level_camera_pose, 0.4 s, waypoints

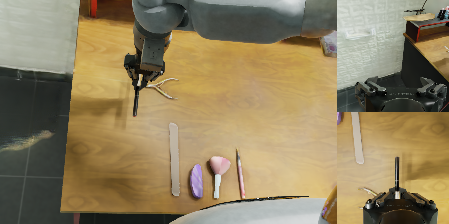R 102 793 483, 0 100 0, -100 0 6, 10. L -422 566 246, 31 57 76, 93 -1 -37, 102. Camera 849, 20 86 46, 98 -22 0
R525698371500600500400500506010 L395641312531557576593499463102

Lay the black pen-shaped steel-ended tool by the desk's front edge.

R520698336500600500400500498000
